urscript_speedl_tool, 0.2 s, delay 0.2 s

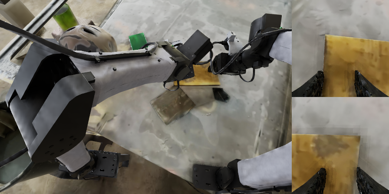R 243 501 309, -30 90 32, 95 29 7, 42. L 93 486 296, 17 86 48, 97 -23 7, 42. Camera 552, -6 93 37, 100 6 0

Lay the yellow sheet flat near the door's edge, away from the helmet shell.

speedl(in_tool([0.016, -0.051, -0.032, 0.13, 0.06, -0.06]), a=5) # right
rq_move(140) # right
speedl(in_tool([0.023, 0.046, -0.039, -0.17, 0.06, -0.03]), a=5) # left
rq_move(141) # left
